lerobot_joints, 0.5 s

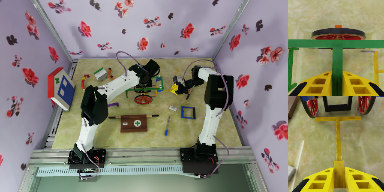R joints -4 128 90 -61 -54 -99, 398 -205 57, -2 82 -58, 100 0 -3, 14. L joints -45 124 112 -56 -21 -41, 404 -3 132, 48 2 -87, 2 -100 -1, 12. Camera -106 -5 847, 50 -1 -86, -1 -100 0
{"right_j1.pos": -3.5, "right_j2.pos": 128.3, "right_j3.pos": 90.3, "right_j4.pos": -60.8, "right_j5.pos": -54.3, "right_j6.pos": -99.0, "right_grip.pos": 15, "left_j1.pos": -45.4, "left_j2.pos": 124.4, "left_j3.pos": 112.0, "left_j4.pos": -56.3, "left_j5.pos": -20.8, "left_j6.pos": -40.8, "left_grip.pos": 13}

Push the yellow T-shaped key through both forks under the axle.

{"right_j1.pos": -3.2, "right_j2.pos": 128.4, "right_j3.pos": 90.4, "right_j4.pos": -59.5, "right_j5.pos": -54.6, "right_j6.pos": -99.5, "right_grip.pos": 0, "left_j1.pos": -45.8, "left_j2.pos": 122.8, "left_j3.pos": 109.6, "left_j4.pos": -54.8, "left_j5.pos": -21.3, "left_j6.pos": -41.0, "left_grip.pos": 0}
